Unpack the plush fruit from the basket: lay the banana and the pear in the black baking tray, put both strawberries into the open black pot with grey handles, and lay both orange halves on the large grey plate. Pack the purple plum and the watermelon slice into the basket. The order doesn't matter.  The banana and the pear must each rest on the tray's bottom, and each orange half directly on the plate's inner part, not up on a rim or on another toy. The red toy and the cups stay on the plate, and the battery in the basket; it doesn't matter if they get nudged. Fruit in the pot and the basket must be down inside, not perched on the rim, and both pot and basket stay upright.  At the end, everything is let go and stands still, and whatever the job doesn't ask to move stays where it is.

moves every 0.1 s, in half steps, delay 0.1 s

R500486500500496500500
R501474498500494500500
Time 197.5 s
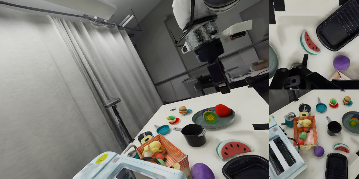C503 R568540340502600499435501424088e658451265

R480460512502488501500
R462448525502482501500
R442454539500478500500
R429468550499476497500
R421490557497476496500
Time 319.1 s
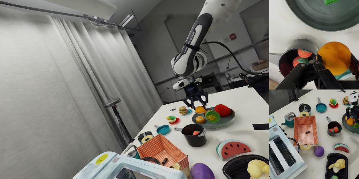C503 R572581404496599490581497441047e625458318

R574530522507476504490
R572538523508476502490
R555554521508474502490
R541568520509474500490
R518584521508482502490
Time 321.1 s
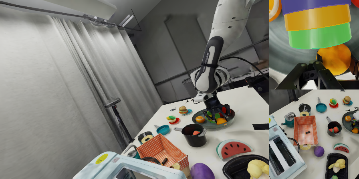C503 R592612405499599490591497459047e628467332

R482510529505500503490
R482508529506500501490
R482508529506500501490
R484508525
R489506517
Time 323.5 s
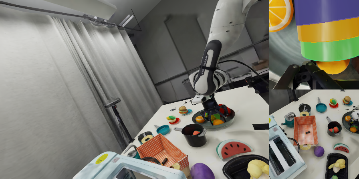C503 R589613409498600492591498459066e627469334

hold
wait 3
R503492495
R505482487
R507454488
R506430489499502502500
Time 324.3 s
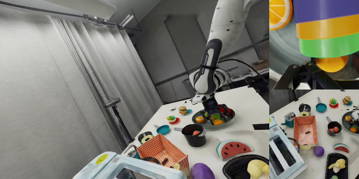C503 R590612408499600493591498459066e627468333

R498412483500518500500
R490404472497534501500
R478412452497544501500
R469420435496550500500
R462434423496552498500
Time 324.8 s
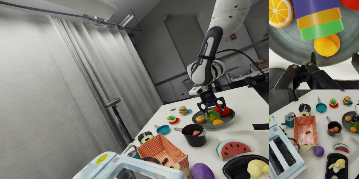C503 R589598407498600496584499445066e627461323

R459442416496552498500
R456450413496552498513
R457454411496554498513
R456460410498554499510
R457464408498554499500
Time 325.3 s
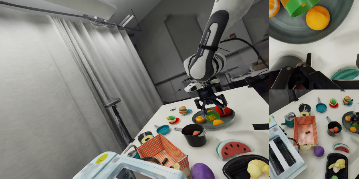C503 R581589394499600497562499421079e626455311

R455472407498554499500
R454476409498554499500
R456486410498552499500
R456492413500552500500
R468494437500538500500
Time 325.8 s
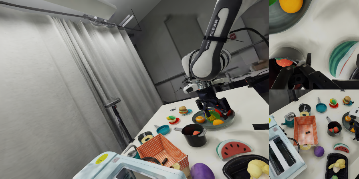C503 R573586379500600498532498405079e626451300

R470504447502534501500
R471510457502532501500
R472514460501530503500
R474512468501522503500
R478514477501520503500
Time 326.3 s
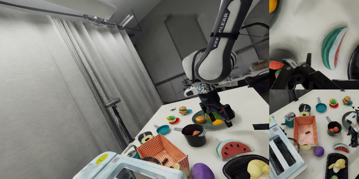C503 R569588368501600498510498401079e626450295

R481514485501518503500
R483516489501516503500
R481518492501514503500
R481520492500512500500
R481520494500512500500
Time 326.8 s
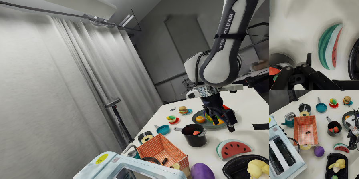C503 R569590365500600499500499400079e625450295

R480522496500512500500
R480520498500508500500
R483514502
R485510503
R484506505
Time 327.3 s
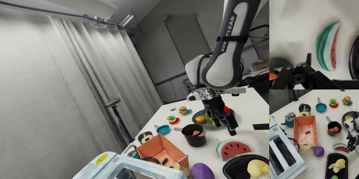C503 R568593364501600499495499400079e625451297

R484504505
R484504505
R485504506
R488504505
R492502507
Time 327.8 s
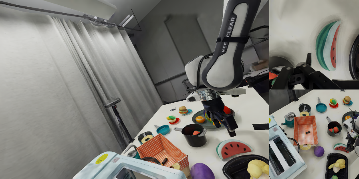C503 R567593364501600499495499400079e624451297

R495500504
hold
hold
hold
hold
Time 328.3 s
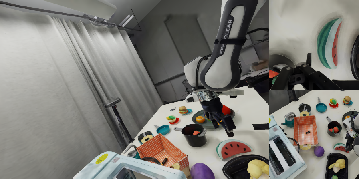C503 R566593365500600499495499400079e624451299

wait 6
R502508501
R501518503
R500542504502500501500
R496566507
R494580506
R495582504
R497574505
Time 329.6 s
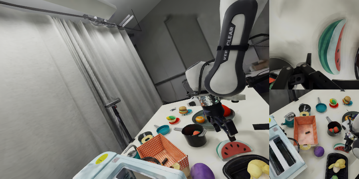C503 R566602365501600500495500400079e622453305

R495554504
R494542506
R492532507
R491528509
R490528506
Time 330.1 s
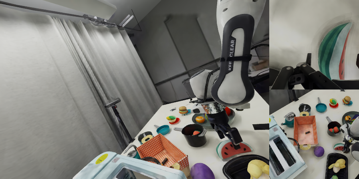C503 R567609365501600499495499400079e619456312

R490528506
R491530504
R491530504
R491524504
R491518504
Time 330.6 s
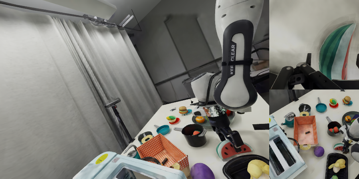C503 R567612365501600499495499400079e618458314

R490512506
R490510506
R494508503
R495506502501500503460
R497504501499500502460
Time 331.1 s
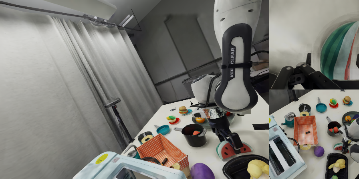C503 R566614366500600500495500400077e617459316

R500500500500500500460
R502498501500500500460
R502498501500500500460
R503498499500500500460
R501498498500500500460
